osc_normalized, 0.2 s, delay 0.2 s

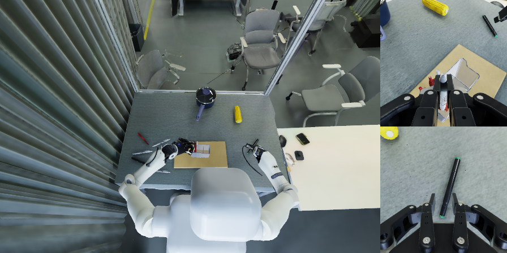R 476 -364 68, 52 -10 -85, -39 -91 -13, 33. L 438 57 203, 48 -64 -60, -76 -64 7, 10. Camera 2 47 1259, 47 3 -88, 3 -100 -2

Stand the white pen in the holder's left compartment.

[0.034, -0.033, -0.042, -0.001, 0.072, -0.095, 0.22, -0.011, 0.003, -0.074, 0.000, 0.000, 0.000, 1.00]
